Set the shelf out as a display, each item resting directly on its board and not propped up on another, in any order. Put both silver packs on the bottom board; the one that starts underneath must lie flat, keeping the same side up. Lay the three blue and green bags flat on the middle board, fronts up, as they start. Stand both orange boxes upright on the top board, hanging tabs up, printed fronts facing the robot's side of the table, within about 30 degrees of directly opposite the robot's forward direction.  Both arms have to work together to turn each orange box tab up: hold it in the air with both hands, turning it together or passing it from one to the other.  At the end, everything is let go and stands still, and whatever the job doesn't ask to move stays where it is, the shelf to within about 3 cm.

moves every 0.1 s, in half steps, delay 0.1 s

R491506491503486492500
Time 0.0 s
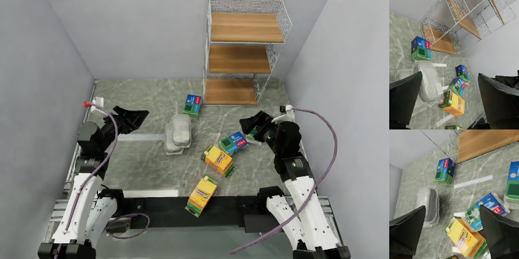C560 R554672361477530593583556503085 L449659363548501588560427468085

R482512482504472484500
R475518473506458477500
R469518469509452471500
R466520464509446469500
R462520462511444467500
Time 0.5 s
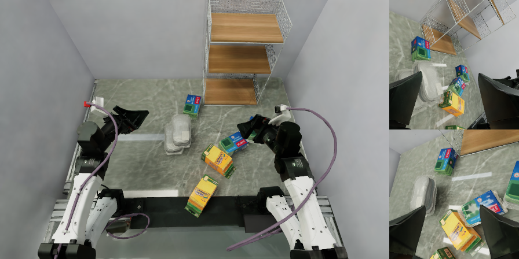C560 R551675359465532588586548517085 L449659363548501588560427468085

R464520462511444469500
R466520462511442469500
R466522460511442469500
R466520460511442469500
R464518460511442469500
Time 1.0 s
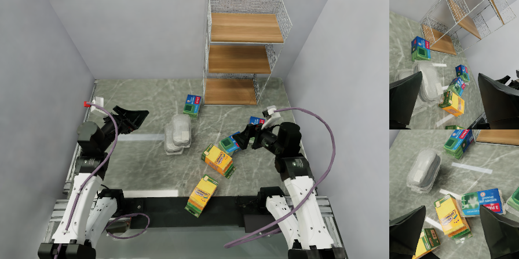C560 R546679353445536576583532545085 L449659363548501588560427468085

R464514462513442469500
R466506462515442469500
R464498460517440472500
R464498460517440472500
R464500460517442472500
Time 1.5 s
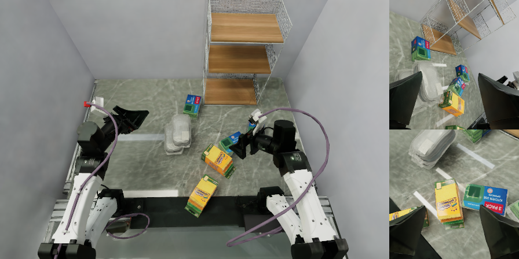C560 R541685347432545558570516570085 L449659363548501588560427468085

R466504458515442471500
R468504458515442473500
R470504461515444473500
R470504461515444473500
R470504459513444473500
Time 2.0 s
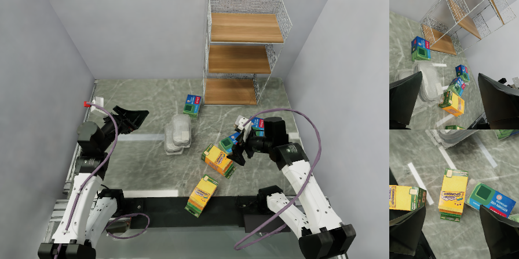C560 R535688341425556537545502589085 L449659363548501588560427468085

R474504461513446473500
R479506466513448473500
R481508466515448471500
R481510466515448471500
R481510466513448471500
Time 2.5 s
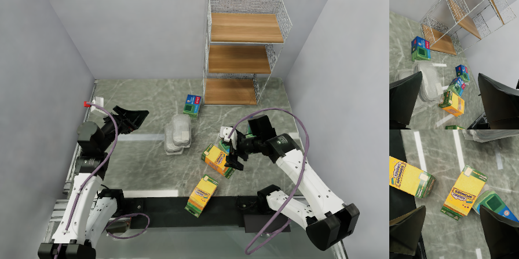C560 R529692335427567514512493599085 L449659363548501588560427468085

R483510468513450471500
R485508470513452471500
R485510468513450471500
R485510468513450471500
R485510470511450471500
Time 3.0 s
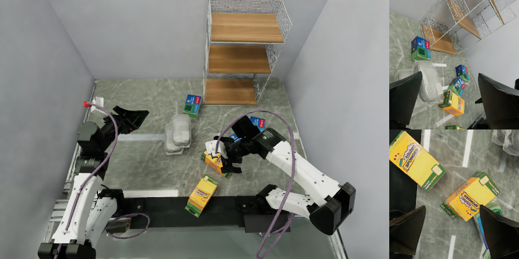C560 R524696328438578496479488597085 L449659363548501588560427468085

R487510470511452471500
R487508470511452471500
R489508471511452471500
R489508471511450471500
R491510473511450471500
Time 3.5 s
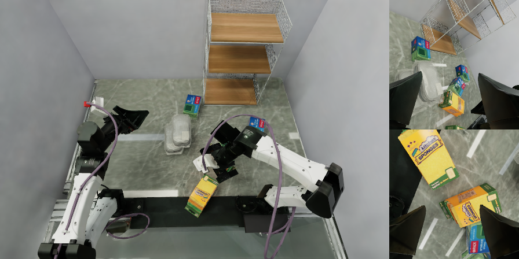C560 R519700323456588483448490585085 L449659363548501588560427468085

R491516471511450471500
R491522471511450471500
R497530476508460477500
R500532484506470481500
R503530490505480486500
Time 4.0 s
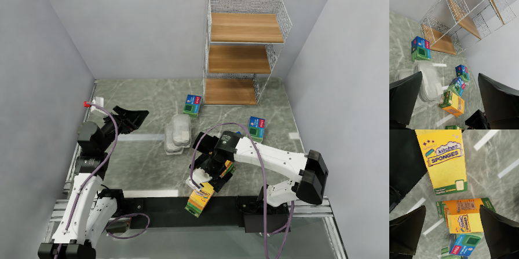C560 R515705317476595478425497566085 L449659363548501588560427468085

R505530490503484490500
R505530490503486492500
R505526490503488492500
R503522492503488494500
R503522492501490494500
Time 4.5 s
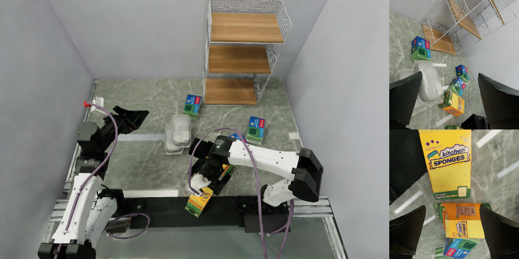C560 R515710316483596478420499560085 L449659363548501588560427468085

R503522492501490492500
R503522492501490492500
R505516490501492494500
R507510493500494496500
R509504495
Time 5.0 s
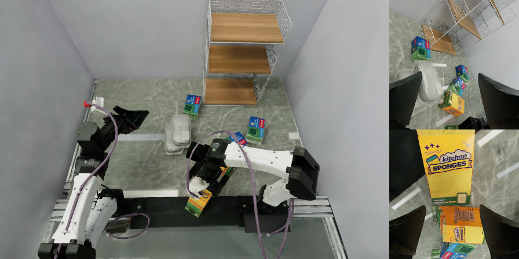C560 R514713315485597478417500556085 L449659363548501588560427468085

R509502495
R509502493
R509502493
R509500495
R509500495
